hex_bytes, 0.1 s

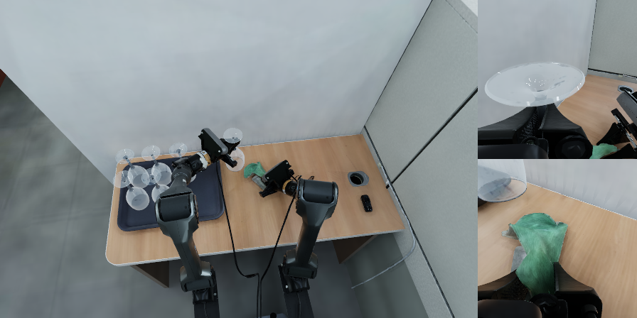R 86 1025 557, -50 62 61, 78 1 63, 28. L -32 847 616, 76 18 62, 63 0 -78, 7. Camera 1047, -2 84 54, 100 3 0

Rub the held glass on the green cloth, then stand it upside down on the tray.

800800800800800800FFF800800800800800800FFF
